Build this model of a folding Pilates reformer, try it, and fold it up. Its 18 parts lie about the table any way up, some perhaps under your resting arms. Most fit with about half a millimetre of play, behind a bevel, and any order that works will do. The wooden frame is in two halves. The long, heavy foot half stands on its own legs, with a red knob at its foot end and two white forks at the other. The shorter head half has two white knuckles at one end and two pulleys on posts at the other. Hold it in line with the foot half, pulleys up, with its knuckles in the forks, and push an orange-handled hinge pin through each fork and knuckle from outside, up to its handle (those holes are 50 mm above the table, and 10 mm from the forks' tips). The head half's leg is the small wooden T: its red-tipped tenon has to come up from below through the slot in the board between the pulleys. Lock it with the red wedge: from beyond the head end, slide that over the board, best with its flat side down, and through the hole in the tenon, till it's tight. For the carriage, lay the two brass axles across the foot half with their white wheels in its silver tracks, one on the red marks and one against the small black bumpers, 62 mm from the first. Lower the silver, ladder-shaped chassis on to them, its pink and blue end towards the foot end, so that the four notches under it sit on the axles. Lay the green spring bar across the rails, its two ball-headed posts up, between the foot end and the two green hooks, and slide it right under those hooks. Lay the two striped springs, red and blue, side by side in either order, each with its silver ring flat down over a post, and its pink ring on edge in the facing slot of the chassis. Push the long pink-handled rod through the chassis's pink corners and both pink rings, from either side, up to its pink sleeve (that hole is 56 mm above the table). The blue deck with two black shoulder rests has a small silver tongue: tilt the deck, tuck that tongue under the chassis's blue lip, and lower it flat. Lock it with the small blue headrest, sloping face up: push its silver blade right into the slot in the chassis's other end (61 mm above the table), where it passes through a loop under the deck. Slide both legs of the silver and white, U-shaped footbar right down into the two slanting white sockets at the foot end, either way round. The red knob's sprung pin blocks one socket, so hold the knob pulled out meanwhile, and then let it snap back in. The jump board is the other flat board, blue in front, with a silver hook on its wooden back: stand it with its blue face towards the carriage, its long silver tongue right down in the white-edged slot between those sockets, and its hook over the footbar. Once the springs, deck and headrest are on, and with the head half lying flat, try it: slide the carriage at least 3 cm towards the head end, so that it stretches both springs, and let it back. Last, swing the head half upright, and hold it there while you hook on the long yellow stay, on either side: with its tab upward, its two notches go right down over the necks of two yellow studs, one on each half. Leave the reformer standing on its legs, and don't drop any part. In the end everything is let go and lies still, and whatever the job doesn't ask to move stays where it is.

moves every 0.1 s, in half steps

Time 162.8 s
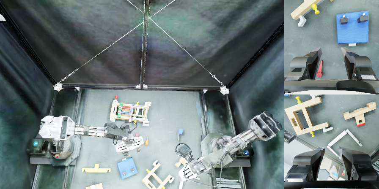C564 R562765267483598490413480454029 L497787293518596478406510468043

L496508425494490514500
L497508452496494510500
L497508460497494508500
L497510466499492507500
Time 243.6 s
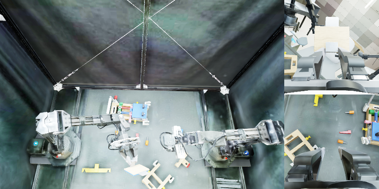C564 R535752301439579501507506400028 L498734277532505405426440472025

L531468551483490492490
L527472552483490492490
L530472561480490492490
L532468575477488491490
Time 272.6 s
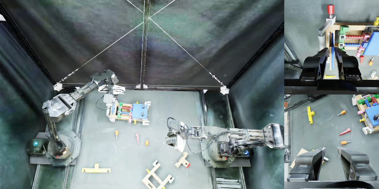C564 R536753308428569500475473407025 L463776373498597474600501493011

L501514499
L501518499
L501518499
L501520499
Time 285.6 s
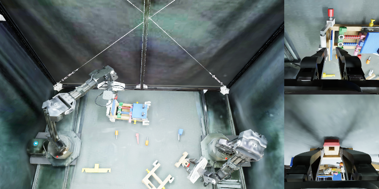C564 R573806287450575542565501576030 L463770376499597476600499493018

R499470499
R500460500
R500454500
R499452496
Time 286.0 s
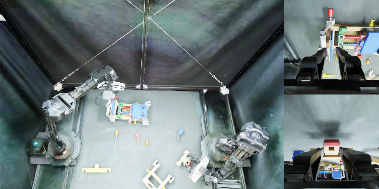C564 R573800288450575543565499576030 L463770376499597476600499493018

R497466494
R497482492
R496494490
R496496490
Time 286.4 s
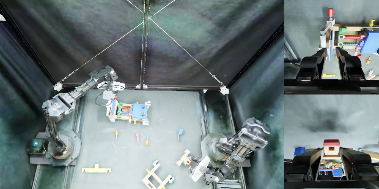C564 R573797289450575543565499576030 L463770376499597476600499493018

R496496490
R496496490
R497496492
R497498494
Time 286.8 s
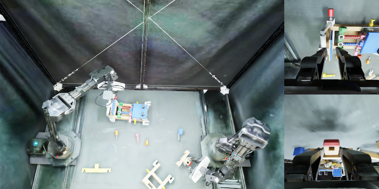C564 R573797288450575543565500576030 L463770376499597476600500493018

hold
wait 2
R504498493490510493490
R511498492479520487490
R513496487470528484490
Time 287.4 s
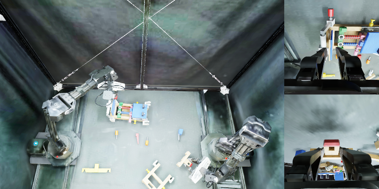C564 R574796286456581540569502572030 L463770376499597476600500493018

R511494483467532484490
R507490476466530486490
R506486472465528487490
R500482466460526489490
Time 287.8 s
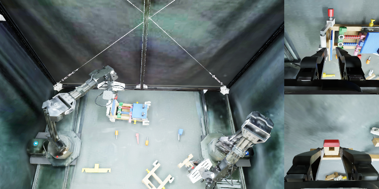C564 R576794282470591529580508559030 L463770376499597476600500493018

R497478463460526489490
R496480473462528487490
R497484483465528484490
R503498500472530477490
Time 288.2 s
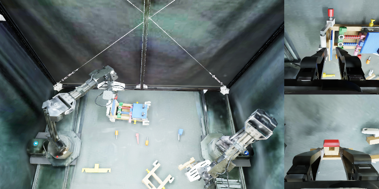C564 R576792278482597513588510546030 L463770376499597476600500493018

R507512516477530472490
R508518520477530469490
R511520520477532469490
R507516516475532472490
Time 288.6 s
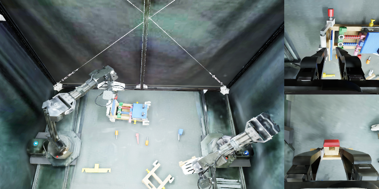C564 R578795281503600500595497530030 L463770376499597476600500493018

R504514510470532476490
R496508507467532482490
R490506504466532483490
R483502503465532487490
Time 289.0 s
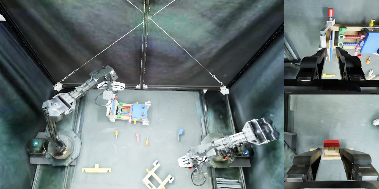C564 R577796283512597479598491516030 L463770376499597476600500493018

R479500501463532491490
R469496503462534499490
R462492507462534501490
R458490511466534506490
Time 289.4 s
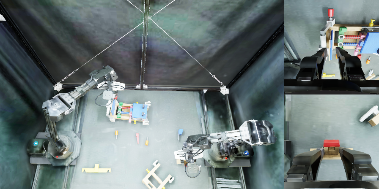C564 R572795284507591460600493503030 L463770376499597476600500493018

R458490514470532507490
R466490511477526506490
R472490511483520506490
R476492510486516506490
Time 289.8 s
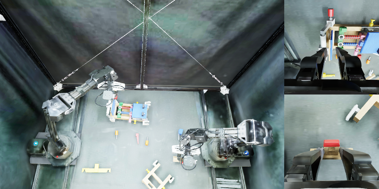C564 R567794286498586449600497492030 L463770376499597476600500493018

R477494511489516506490
R480494511490514504490
R482494510490514504490
R480494511490514504490
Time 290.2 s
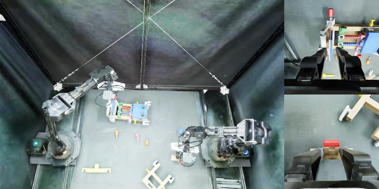C564 R564793287492583445599500487030 L463770376499597476600500493018

R483494511490514504490
R489496508493510501490
R492496506496508501490
R496500501497506500490
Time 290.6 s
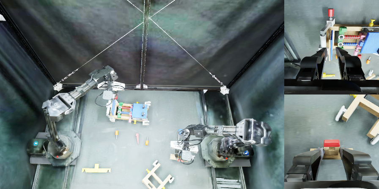C564 R563792288489581443599501484030 L463770376499597476600500493018

R493498501
R496500501
hold
R497498503
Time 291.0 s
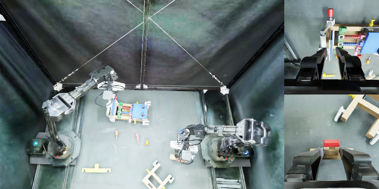C564 R563792288488581442598502482030 L463770376499597476600500493018

hold
hold
hold
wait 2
R480494517492510508490
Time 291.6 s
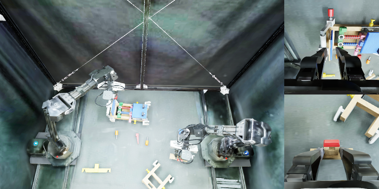C564 R562792289487580442598502481030 L463770376499597476600500493018

R463488534484522516490
R452482551482530521490
R449478557483532525490
R449476562487532527490
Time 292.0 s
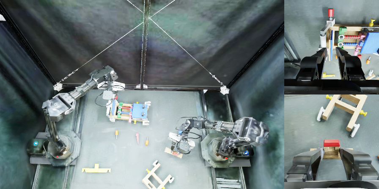C564 R554789297467571438593512464030 L463770376499597476600500493018

R452476568487532527490
R469484545492522517490
R472484551494522517490
R469480559496526521490
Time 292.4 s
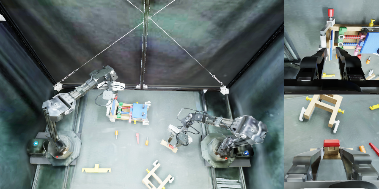C564 R548786307449563442584521450030 L463770376499597476600500493018

R476484552497522517490
R479488555496528513490
R477488559493532513490
R480494568489540508490
